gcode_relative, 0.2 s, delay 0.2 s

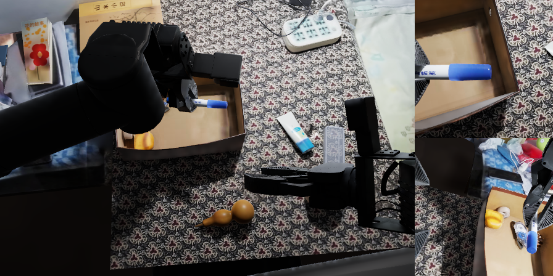R 265 -28 272, 26 71 -66, 29 -71 -64, 48. L 452 88 199, 6 -19 -98, -97 23 -10, 15. Camera 156 72 842, 31 -2 -95, -7 -100 0

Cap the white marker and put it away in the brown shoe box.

T1 G91 G1 X0.3 Y-0.1 Z0.5 A0.0 B0.0 C0.0 S49.0
T2 G91 G1 X3.8 Y-1.8 Z-29.3 A3.7 B1.6 C-0.5 S0.0
